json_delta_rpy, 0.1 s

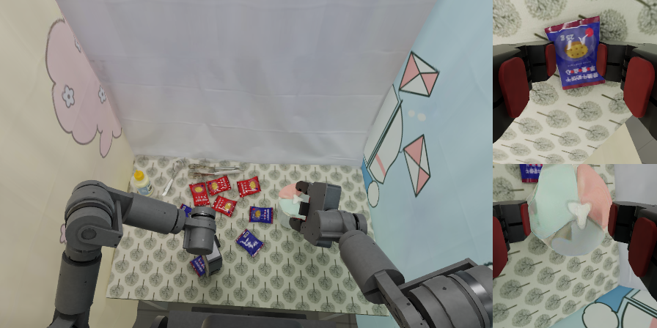R 495 -153 170, 47 16 -87, 88 -14 46, 106. L 313 174 22, -3 8 -100, -90 -43 0, 64. Camera 37 11 1261, 49 3 -87, 6 -100 0

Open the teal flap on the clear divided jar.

{"right": {"position": {"x": 0.7, "y": -0.8, "z": 3.4}}, "left": {"rotation": {"roll": -0.1, "pitch": 0.1, "yaw": -3.7}, "grip": 0.72}}
